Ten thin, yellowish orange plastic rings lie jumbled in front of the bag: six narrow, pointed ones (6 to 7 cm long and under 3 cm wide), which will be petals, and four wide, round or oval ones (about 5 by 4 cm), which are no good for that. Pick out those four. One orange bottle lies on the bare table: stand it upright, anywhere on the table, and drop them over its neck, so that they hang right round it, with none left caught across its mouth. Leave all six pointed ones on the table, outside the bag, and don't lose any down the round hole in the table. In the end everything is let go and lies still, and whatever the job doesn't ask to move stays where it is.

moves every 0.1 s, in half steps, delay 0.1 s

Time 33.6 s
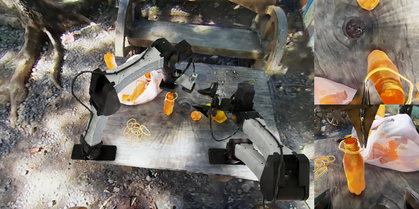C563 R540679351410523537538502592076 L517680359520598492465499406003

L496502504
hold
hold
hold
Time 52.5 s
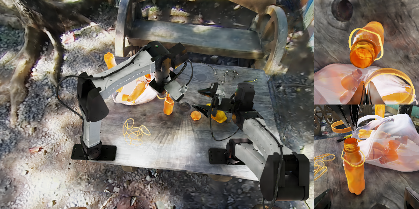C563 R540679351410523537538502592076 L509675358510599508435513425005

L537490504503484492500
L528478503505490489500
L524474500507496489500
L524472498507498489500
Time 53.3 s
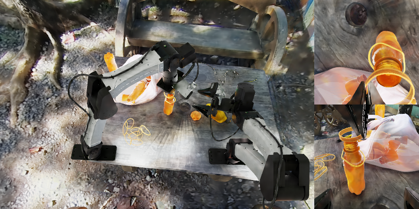C563 R540679351410523537538502592076 L515676360512599510442515420005

L504490498
L502492500
L502492500
L500494500
L500494500
L500494498
L498496498
L498496498
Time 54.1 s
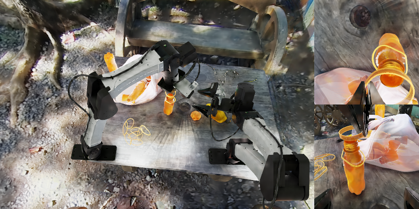C563 R540679351410523537538502592076 L516675360514599510442517420005

L498496498
L498496498
L498496498
L498496498
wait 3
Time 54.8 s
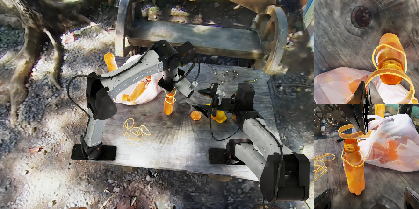C563 R540679351410523537538502592076 L516674360514598511442517420005

hold
L502514500
L502522500
L500524498
L495526494
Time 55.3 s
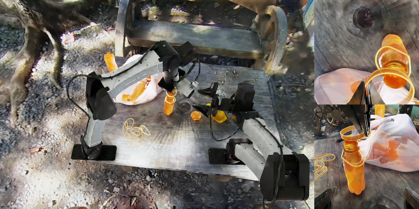C563 R540679351410523537538502592076 L517675360515598512442519421005

L498524496
L495524494
L496524496
L496524496
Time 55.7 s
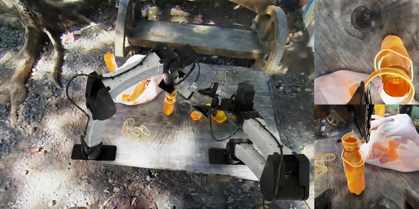C563 R540679351410523537538502592076 L517678360516598512442519421005

L493526495
L493526495497500506500
L493528495495500509500
L493528495495500509500
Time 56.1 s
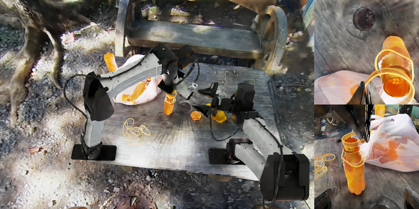C563 R540679351410523537538502592076 L517678360517598513442520421005

L494528497495500507500
L494528497495500509500
L493528495495500509500
L496526496495500507500
L496526496495500507500
L496522496497500506500
L496522498497500506500
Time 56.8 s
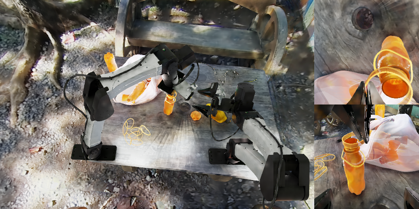C563 R540679351410523537538502592076 L516678360517598512442520421005

L498522498497500506500
L498520498497500506500
L498520498497500506500
L498498498496500504500
L498478498496500504500
L504476502
L517476508
L515474507505500493500
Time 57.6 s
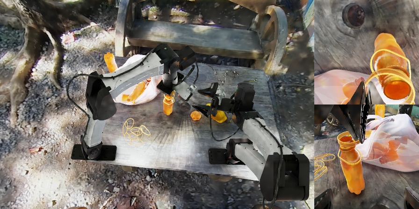C563 R540679351410523537538502592076 L514679359511599509441514420005

L513474507505500493500
L513474507505500493500
L513474509505498491500
L509478507505498493500
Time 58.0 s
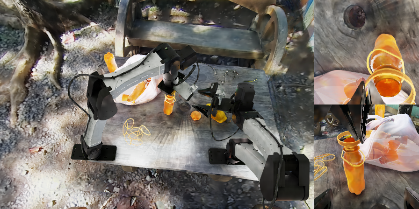C563 R540679351410523537538502592076 L515678359512599509441515420005

L504486504
L502490504
L502494502
L500496500
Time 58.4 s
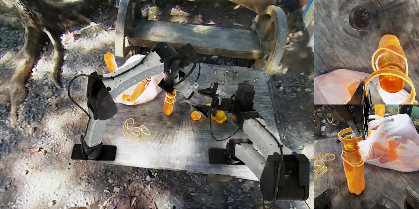C563 R540679351410523537538502592076 L516676360514598511442517420005

hold
hold
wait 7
L496502504
L495508507
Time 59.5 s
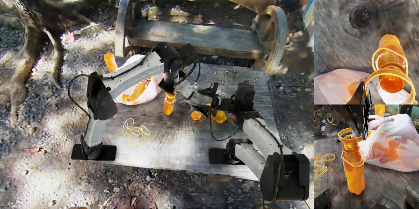C563 R540679351410523537538502592076 L516676360514598511442517420005

L492516505
L488522501
L486518497
L488514499
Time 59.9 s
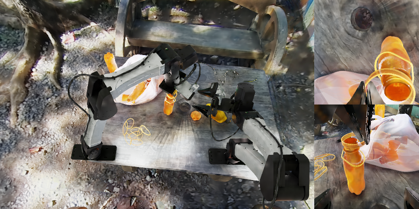C563 R540679351410523537538502592076 L517678360515598512442518420005

L488518497
L488520497
L486522497496500504500
L486522497495500507500
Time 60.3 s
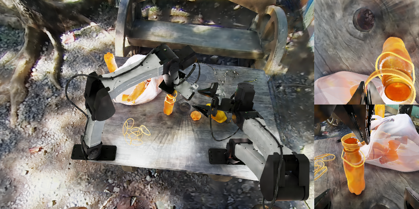C563 R540679351410523537538502592076 L517678360517598513443520421005

L486522497495502507500
L488522497495502507500
L488522497495502507500
L488522497495502507500
L489520495495502507500
L492520497495502507500
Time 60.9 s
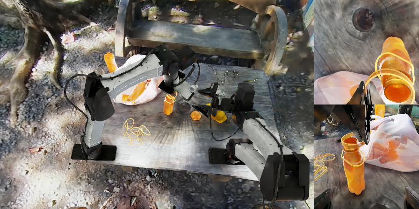C563 R540679351410523537538502592076 L517678360517598513443520421005

L492520497495502507500
L492506497494500505500
L492490497494500505500
L492490497
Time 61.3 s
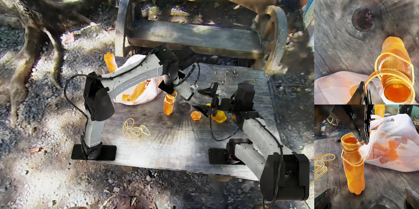C563 R540679351410523537538502592076 L516678359515598512442519421005

L500488502
L505490506
L505490506
L505490506
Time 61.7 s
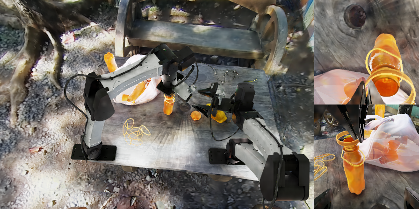C563 R540679351410523537538502592076 L514678358513599510441516421005

L505490506
L505490506
L505490506
L505490506
L505492506
L502496504
hold
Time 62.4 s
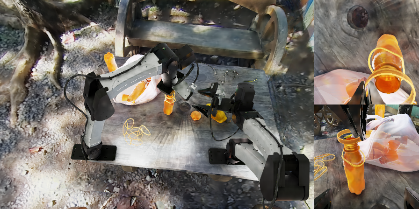C563 R540679351410523537538502592076 L515677359515598511442517421005

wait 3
L500508500
L502514500
L500516500
L500520500
L498526498
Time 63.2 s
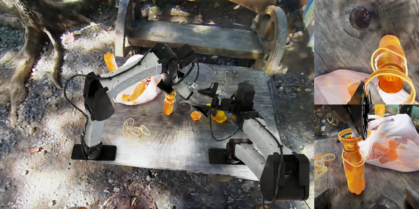C563 R540679351410523537538502592076 L516677360516598511442518421005

L496526496
L495522494
L496518496
L496516496
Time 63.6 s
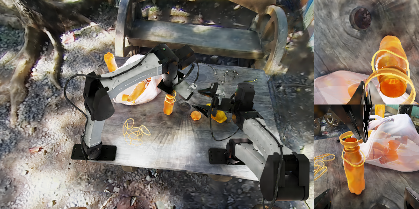C563 R540679351410523537538502592076 L516678360516598511442518421005

L496516496
L496516496
L496514496
L498510498
L498504498
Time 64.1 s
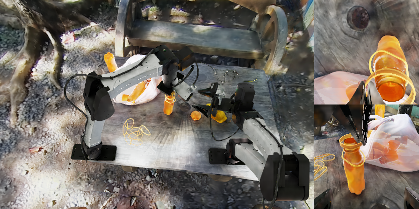C563 R540679351410523537538502592076 L515680359515598510442517421005

hold
hold
hold
hold
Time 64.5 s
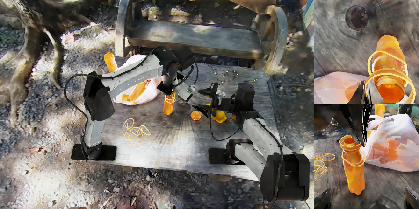C563 R540679351410523537538502592076 L515680359514598510442517420005

L502498502502500500514
L502496504502500500507
L505496506
L507496507
